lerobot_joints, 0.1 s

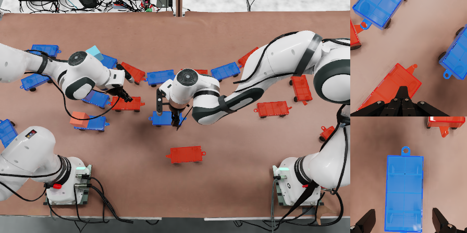R joints 20 36 44 -117 -36 148 -7, 266 42 79, 0 18 -98, 100 4 0, 89. L joints 56 26 -78 -156 32 165 0, 345 253 95, -2 -33 -94, -77 -60 23, 0. Camera -93 17 1041, 34 1 -94, 0 -100 -1
{"right_j1.pos": 19.6, "right_j2.pos": 36.0, "right_j3.pos": 43.6, "right_j4.pos": -116.8, "right_j5.pos": -36.1, "right_j6.pos": 148.1, "right_j7.pos": -6.5, "right_grip.pos": 99, "left_j1.pos": 55.7, "left_j2.pos": 26.3, "left_j3.pos": -78.1, "left_j4.pos": -155.7, "left_j5.pos": 31.5, "left_j6.pos": 165.0, "left_j7.pos": -0.2, "left_grip.pos": 0}

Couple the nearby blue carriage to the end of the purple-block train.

{"right_j1.pos": 21.0, "right_j2.pos": 37.4, "right_j3.pos": 42.4, "right_j4.pos": -116.3, "right_j5.pos": -36.9, "right_j6.pos": 150.5, "right_j7.pos": -4.2, "right_grip.pos": 100, "left_j1.pos": 55.0, "left_j2.pos": 26.4, "left_j3.pos": -76.6, "left_j4.pos": -155.6, "left_j5.pos": 32.2, "left_j6.pos": 166.6, "left_j7.pos": 0.4, "left_grip.pos": 1}
